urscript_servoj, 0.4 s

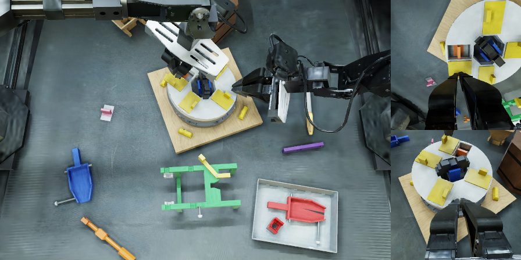R joints -12 1 64 0 -39 0, 72 -92 76, 16 88 -44, 98 -18 1, 1. L joints 9 28 -18 5 89 -47, 82 33 126, 6 16 -99, -58 -80 -16, 1. Camera -247 -8 722, 33 1 -94, 0 -100 0
servoj([-0.2057, 0.0090, 1.1209, -0.0039, -0.6861, -0.0010]) # right
rq_move(249) # right
servoj([0.1634, 0.4819, -0.3169, 0.0794, 1.5492, -0.8136]) # left
rq_move(251) # left

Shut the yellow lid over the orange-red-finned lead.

servoj([-0.2131, 0.0347, 1.1286, -0.0112, -0.6849, 0.0066]) # right
rq_move(247) # right
servoj([0.1207, 0.4262, -0.1804, 0.0634, 1.4820, -0.8484]) # left
